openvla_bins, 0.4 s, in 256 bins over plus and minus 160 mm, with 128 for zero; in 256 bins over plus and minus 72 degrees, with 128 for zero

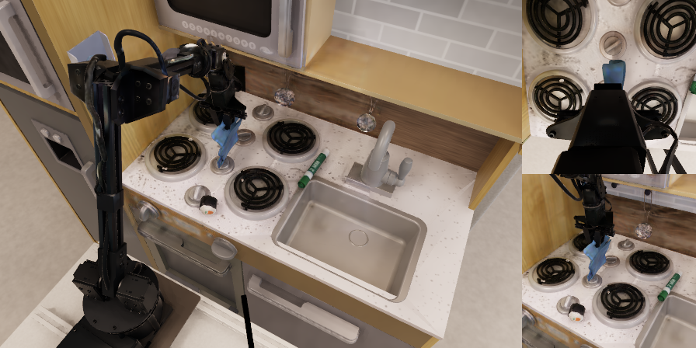R -73 -107 794, 3 56 83, 93 29 -24, 9. Camera 644, -1 -63 -78

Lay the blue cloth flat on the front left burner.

94 103 139 130 92 70 0
